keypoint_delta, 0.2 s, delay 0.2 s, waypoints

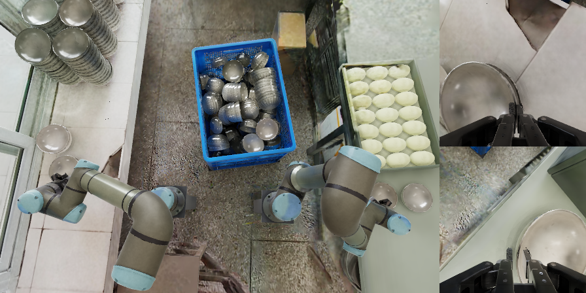R 726 1288 -3, 26 94 23, 69 -34 64, 17. L -706 1130 98, -18 94 29, 51 34 -79, 4. Camera 1343, -2 97 23, 100 2 0

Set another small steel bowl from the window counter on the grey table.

R494482496487507488514494512 L502445500498499503502502496
